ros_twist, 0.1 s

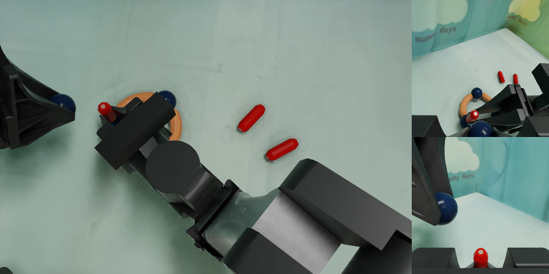R 273 140 50, 64 76 -14, 77 -64 1, 14. L 252 183 136, 48 -75 -45, -70 -64 32, 31. Camera 85 -15 649, 28 3 -96, 9 -100 0

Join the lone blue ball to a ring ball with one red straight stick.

right_twist: {linear: {x: -0.007, y: 0.003, z: 0.004}, angular: {x: -0.06, y: -0.04, z: 0.00}}
right_gripper: {position: 0.000}
left_twist: {linear: {x: 0.028, y: -0.042, z: -0.004}, angular: {x: -0.01, y: -0.02, z: -0.03}}
left_gripper: {position: 0.000}
